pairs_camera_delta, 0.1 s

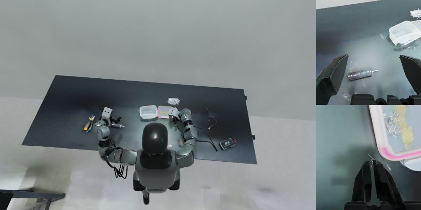R 120 115 1288, -42 35 83, 31 -81 50, 5. L -283 69 1110, 31 -35 88, 93 32 -20, 82. Camera 1197, 2 -49 -87

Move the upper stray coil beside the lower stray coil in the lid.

R: position x=-3 y=+5 z=-5 rotation rx=-0.4 ry=-2.2 rz=-5.4 grip=+16 | L: position x=+0 y=+0 z=+0 grip=+1
